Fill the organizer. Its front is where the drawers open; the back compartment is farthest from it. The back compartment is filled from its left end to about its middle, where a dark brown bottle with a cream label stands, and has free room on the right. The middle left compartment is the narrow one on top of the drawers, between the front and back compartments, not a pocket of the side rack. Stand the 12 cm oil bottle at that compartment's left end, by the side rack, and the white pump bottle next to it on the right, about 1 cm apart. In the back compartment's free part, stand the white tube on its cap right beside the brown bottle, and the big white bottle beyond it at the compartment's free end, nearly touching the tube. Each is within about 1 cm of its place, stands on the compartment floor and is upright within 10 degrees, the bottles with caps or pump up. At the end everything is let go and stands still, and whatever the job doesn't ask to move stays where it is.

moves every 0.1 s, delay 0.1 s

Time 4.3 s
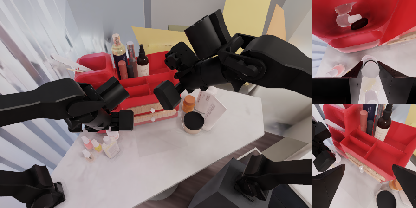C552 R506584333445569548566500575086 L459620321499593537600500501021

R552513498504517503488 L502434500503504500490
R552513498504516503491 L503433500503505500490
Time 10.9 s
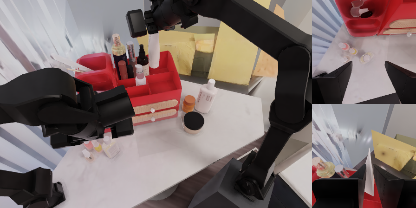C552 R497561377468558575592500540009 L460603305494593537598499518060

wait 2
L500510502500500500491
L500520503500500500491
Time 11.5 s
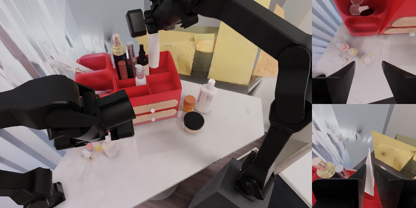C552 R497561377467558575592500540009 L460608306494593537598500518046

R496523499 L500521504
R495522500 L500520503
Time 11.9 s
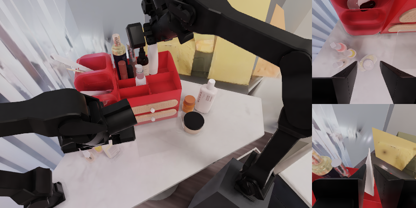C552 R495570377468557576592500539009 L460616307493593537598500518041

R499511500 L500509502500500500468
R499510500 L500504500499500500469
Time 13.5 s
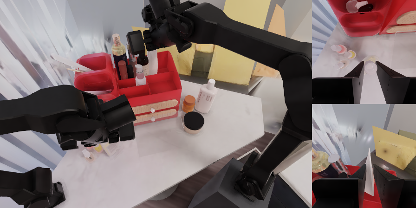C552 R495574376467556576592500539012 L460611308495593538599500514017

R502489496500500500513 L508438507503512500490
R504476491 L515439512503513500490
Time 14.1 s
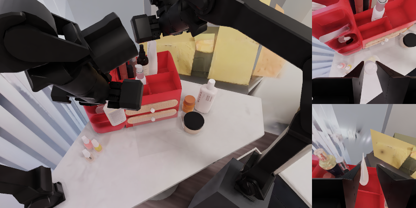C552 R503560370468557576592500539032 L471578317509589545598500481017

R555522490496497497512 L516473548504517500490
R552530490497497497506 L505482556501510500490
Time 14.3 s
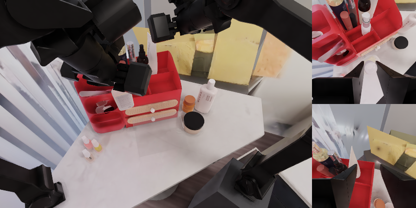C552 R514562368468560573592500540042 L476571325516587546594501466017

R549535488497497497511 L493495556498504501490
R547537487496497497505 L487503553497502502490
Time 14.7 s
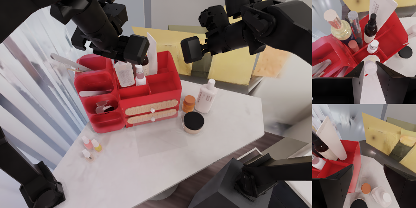C552 R532573363467564569590500543055 L475569345517589543592501461017

R540538486496497497509 L496502512
R536536486497497497505 L499500504
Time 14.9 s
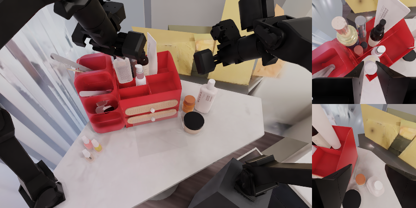C552 R543583359466569565589501546061 L473571351517589542592500462017

R526526490498497498505
R518519493498498498500
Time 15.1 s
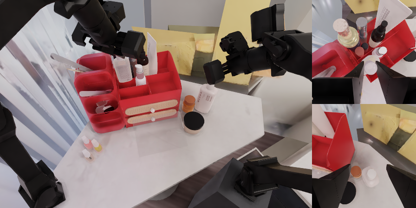C552 R550590356466570562588501547065 L472571352517589542592500461017

R508507497
R503502499
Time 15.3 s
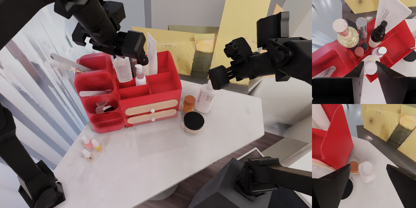C552 R553593354466571561588501548065 L473571352517589542592500461017

hold
hold
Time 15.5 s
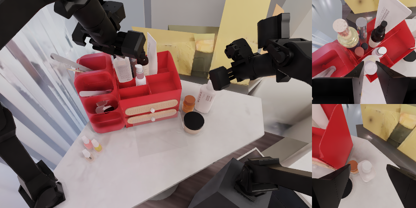C552 R553593354466571561588501548065 L473570352517589542592500461017

hold
R498509503500500500490 L499506501498500501490
R496518506500499500490 L499513501497501501490
R496522507500499500488 L500520503496500501490
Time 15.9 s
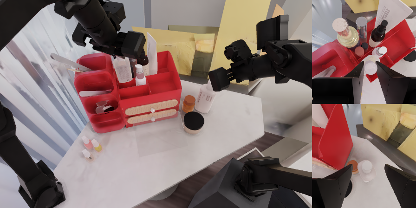C552 R553595355466571561587501549055 L472572352517590541592500461017

R496523507500500500494 L502521504496500501490
R496520507 L501519503497500501490
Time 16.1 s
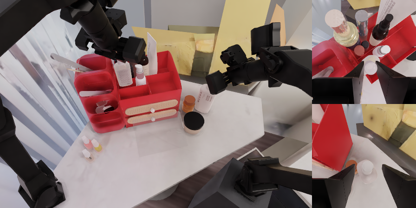C552 R552600356465571561587500549046 L472576353516591538592500461017

R497519506 L501517502497500501490
R498517506 L501513501
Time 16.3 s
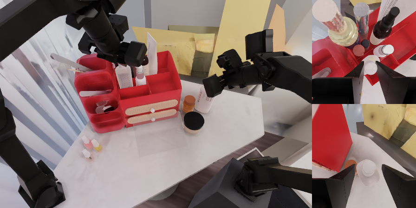C552 R551604357465571561587500549047 L473580353515592536592500461017

R498514505 L501510501
R499508503500500500468 L501509500
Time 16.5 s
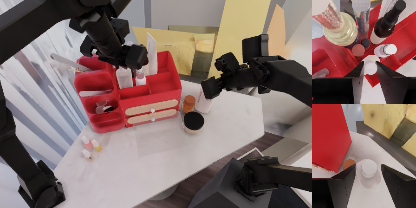C552 R551606358465571561587500549045 L473582353514593535592500461017

R500502501500500500468 L500509500
R500501500500500500482 L500505500
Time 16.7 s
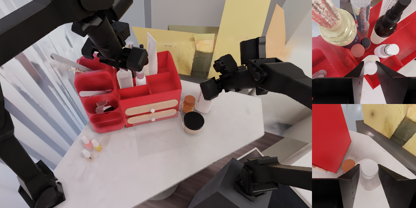C552 R550608359465571561587500549026 L473584353514593535592500461017

R500500500500500500493
R500500500500500500493
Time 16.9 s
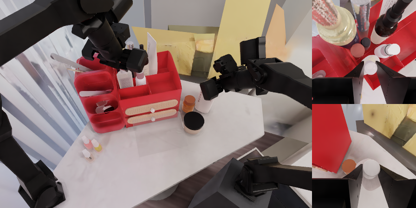C552 R550608359465571561587500549021 L473584353515592535592500461017

R500499500500500500493
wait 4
R500499500500507500490 L500500500500500500523
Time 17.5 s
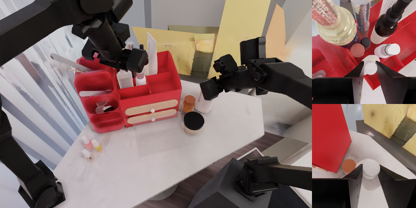C552 R550608358465571561587500549021 L473585353515592536592500461017

R500496500501515501490 L500500500500500500523
R501497500500523502490 L499491498503504498519
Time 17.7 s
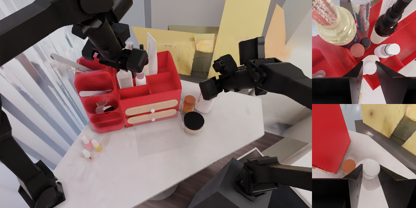C552 R550608358467571562588500547021 L473585353515592535592500461020

R502498501500528502490 L498481497506508497500
R502499501500530502490 L496475481509513494500
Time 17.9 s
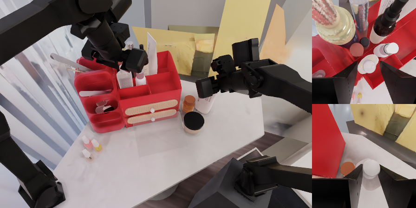C552 R551608358480572567596500528021 L473583353517592537591500459040

R502500501500529502490 L495475465511516492500
R502502502500522502490 L492485451511516493500
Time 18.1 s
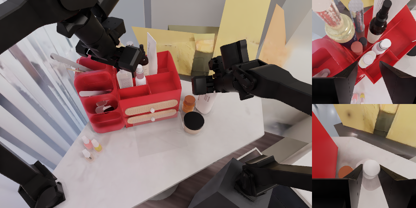C552 R551608358495572570600500508021 L471578348525588540587498450039

R501504501500516502490 L490494444510514494500
R501503501500508501524 L488497443509512495507
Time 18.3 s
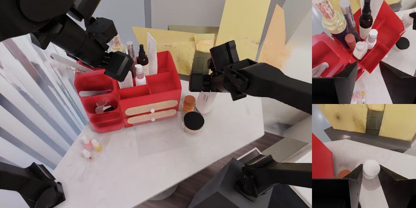C552 R551608359505571570600500493021 L469575338534584543580498441039

R500502500500502500524 L486493443509512494507
R500501500501493500517 L485491448509512494507
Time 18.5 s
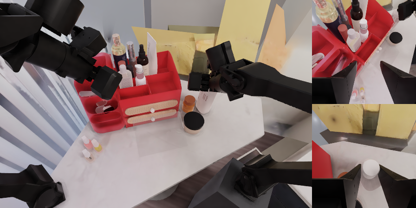C552 R552608359508570570599500488027 L467575329539580545577499436042

R499501500502485499500 L485490453508511495500
R499500499503477499500 L489492466506508496500
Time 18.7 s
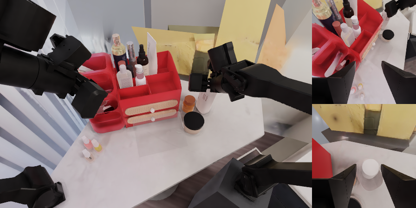C552 R552609359506571571600500491044 L464573319546576546571499430047

R498499499504472498500 L492494476504506497500
R498499499505471499500 L495497489502502499500
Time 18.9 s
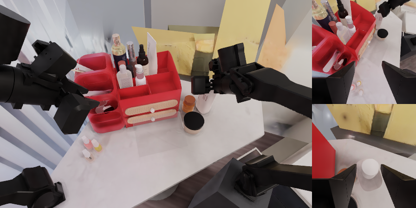C552 R552609359495570572600501506044 L461571311551572546566501425049

R497499499505471499500 L499498496
R498500499504477499500
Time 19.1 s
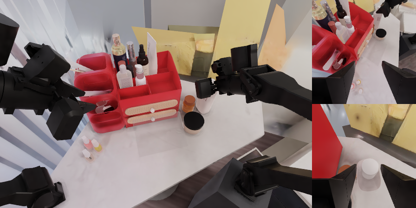C552 R551609359476567571595501531044 L460571308553571546565501424049

R498499499503484499500
R499500499501492499470
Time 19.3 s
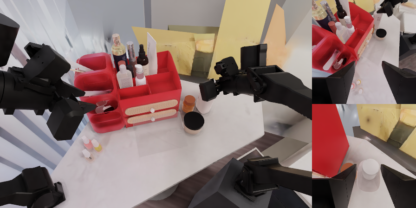C552 R551608359466565568589500545044 L460570308553571546565501424049

R500501499500498500470
R500500500500500500484
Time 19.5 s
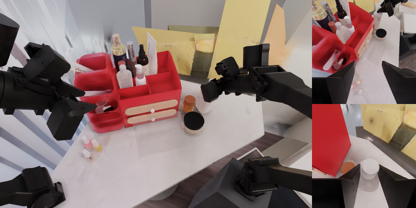C552 R550608359463564567587500549025 L460570308553571546565501424049

R500500500500500500493
R500500500500500500493
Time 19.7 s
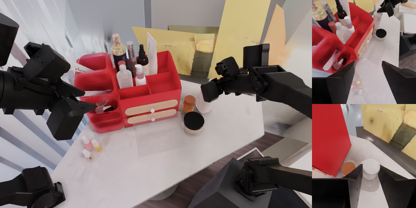C552 R550608359463564567587500549021 L460570308553571546565501424049

R499500500500500500493
hold
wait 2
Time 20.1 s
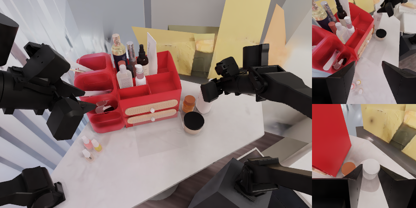C552 R550608359463564567587500549021 L460570308553571546565501424049

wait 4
R500486500
R501471500
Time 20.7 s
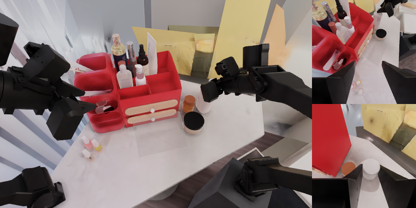C552 R550608359463565567587500549021 L460570308553571546565501424049

R499451500
R497440500
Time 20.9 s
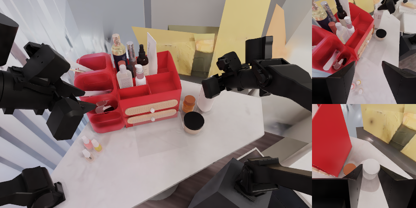C552 R550601359463565566587500549021 L460570308553571546565501424049

R491434496
R485436492
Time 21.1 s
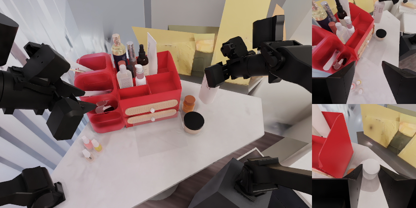C552 R549589359463565566587500549021 L460570308553571546565501424049

R475441487500502501490
R469445483500504501490
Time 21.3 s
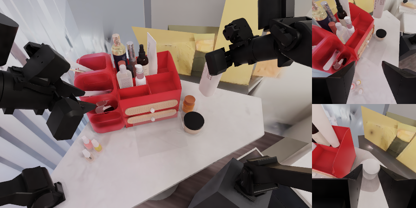C552 R546577357463565566587500549021 L460570308553571546565501424049

R462451480500504501490
R458456478500504501490
